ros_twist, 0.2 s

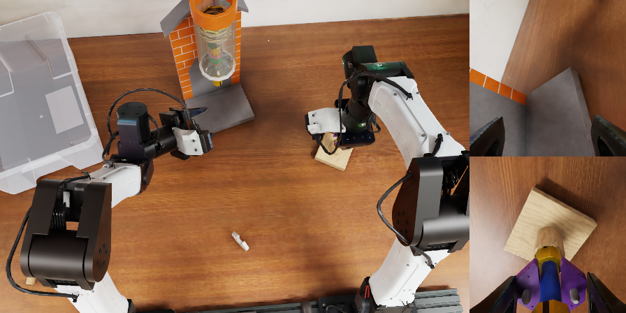R 368 -248 90, 1 -3 -100, 100 0 1, 47. L 421 62 103, 48 -81 -34, -73 -16 -67, 60. Camera 23 29 893, 37 -3 -93, -8 -100 0

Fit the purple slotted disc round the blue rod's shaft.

right_twist: {linear: {x: -0.001, y: 0.000, z: 0.002}, angular: {x: 0.00, y: 0.00, z: 0.00}}
right_gripper: {position: 0.037}
left_twist: {linear: {x: 0.000, y: 0.000, z: 0.000}, angular: {x: 0.00, y: 0.00, z: 0.00}}
left_gripper: {position: 0.060}
